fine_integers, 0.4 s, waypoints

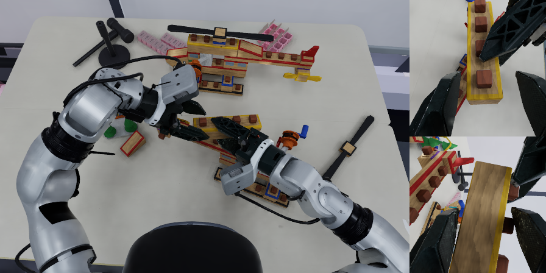R 297 -27 220, 60 78 -20, 15 14 98, 49. L 298 3 241, -1 -79 -61, -98 -12 17, 51. Camera 63 -5 700, 42 1 -91, 1 -100 0
29683,-2722,21964,7299,20487,16861,4890,29844,269,24096,18064,-14712,7132,5101

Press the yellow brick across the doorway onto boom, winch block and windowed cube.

29785,-2817,22729,7070,20300,16941,890,30325,276,25302,18019,-14653,7678,5170
